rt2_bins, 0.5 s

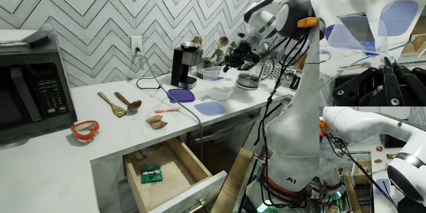R 380 -370 192, 25 65 -71, -89 44 9, 5. Camera 137 527 468, 52 -67 -54, -77 -64 5

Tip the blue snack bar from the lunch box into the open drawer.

0 143 216 129 111 188 127 254
